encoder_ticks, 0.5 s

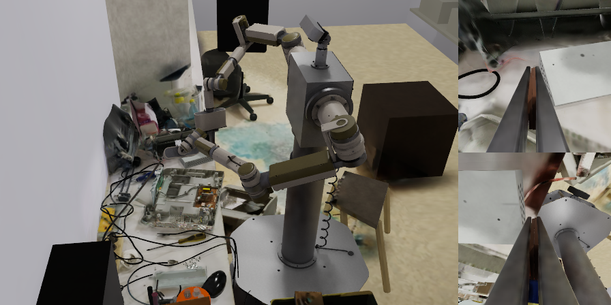R joints -20 32 -115 -98 -69 -55, 381 -309 61, -4 23 -97, -93 -35 -4, 0. L joints 24 102 -48 -95 32 34, 546 -222 73, 14 -76 -64, -99 -17 -1, 0. Camera 502 1559 1296, -9 -82 -56, -99 11 0
1815,2412,740,933,1259,1422,0,2319,3204,1497,968,2416,2438,0

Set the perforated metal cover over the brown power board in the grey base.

1773,2442,734,825,1234,1481,0,2346,3260,1608,901,2411,2545,0
